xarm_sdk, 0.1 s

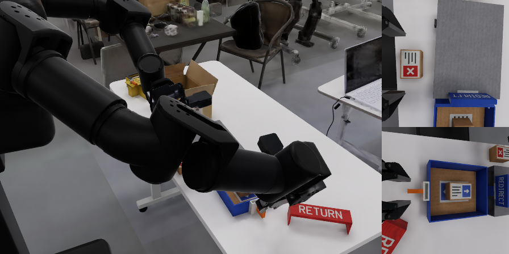R 490 -359 73, 2 43 -90, 100 -5 0, 33. L 375 -45 78, 18 0 -98, -1 -100 0, 90. Camera 39 -869 761, 34 75 -56, 91 -42 0
right.set_servo_cartesian([490.4, -358.7, 73.1, 179.8, -25.2, 87.1])
right.set_gripper_position(266)
left.set_servo_cartesian([374.6, -45.0, 78.1, -179.7, -10.2, -0.5])
left.set_gripper_position(715)

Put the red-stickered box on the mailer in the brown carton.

right.set_servo_cartesian([490.6, -358.6, 73.1, 179.8, -25.2, 87.1])
right.set_gripper_position(256)
left.set_servo_cartesian([372.9, -46.2, 68.3, -179.6, -10.1, -0.6])
left.set_gripper_position(721)
